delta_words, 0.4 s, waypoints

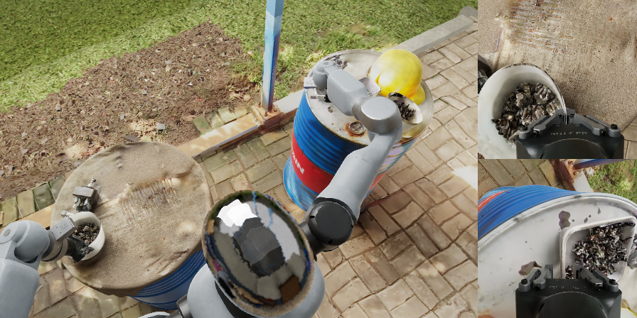R 416 1099 957, 33 85 40, 10 -45 89, 31. L -484 1050 265, 11 97 21, 67 8 -73, 4. Camera 1117, 0 87 50, 100 0 0

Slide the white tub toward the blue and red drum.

R right 0 tipaway 0 open 1 L right 12 up 40 near 7 tipaway 1 close 4
